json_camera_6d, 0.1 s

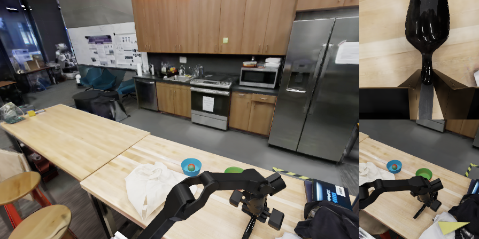R 302 394 704, 21 78 59, 76 24 -60, 13. Camera 723, -5 -90 -44
{"arm": {"position": [0.302, 0.394, 0.704], "rotation": [0.608, -0.577, 0.544, 0.764, 0.241, -0.598], "gripper": 0.013}}

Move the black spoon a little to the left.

{"arm": {"position": [0.274, 0.389, 0.719], "rotation": [0.517, -0.597, 0.613, 0.834, 0.192, -0.517], "gripper": 0.008}}
